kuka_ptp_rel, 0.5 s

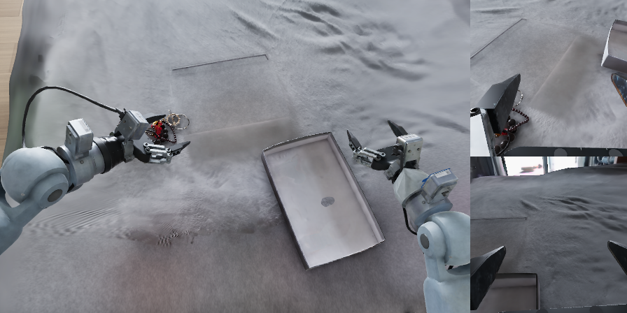R joints -76 47 50 120 46 -35 -10, 542 -340 156, 93 24 -27, 25 -97 0, 101. L joints 7 -18 32 -114 -76 26 11, 530 95 165, 55 -71 -44, -77 -64 5, 90. Camera 150 -2 850, 41 -4 -91, -2 -100 4

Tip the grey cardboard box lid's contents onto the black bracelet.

L: PTP_REL {A1 6.10, A2 26.45, A3 2.67, A4 -8.28, A5 -6.09, A6 -16.07, A7 -2.06}
L: GRIP(101.3)
